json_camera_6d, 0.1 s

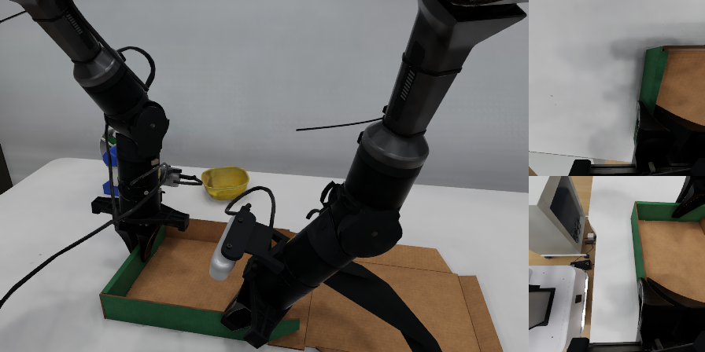R -39 176 532, -62 61 48, 20 -47 86, 2. L -190 117 666, -10 88 46, 98 18 -13, 9. Camera 435, 0 -89 -45
{"right": {"position": [-0.039, 0.176, 0.532], "rotation": [-0.756, -0.632, -0.172, 0.199, -0.473, 0.858], "gripper": 0.002}, "left": {"position": [-0.190, 0.117, 0.666], "rotation": [0.196, -0.439, 0.877, 0.976, 0.177, -0.129], "gripper": 0.009}}

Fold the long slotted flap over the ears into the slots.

{"right": {"position": [-0.039, 0.176, 0.532], "rotation": [-0.756, -0.632, -0.171, 0.200, -0.472, 0.859], "gripper": 0.000}, "left": {"position": [-0.192, 0.122, 0.671], "rotation": [0.186, -0.448, 0.874, 0.978, 0.172, -0.120], "gripper": 0.000}}
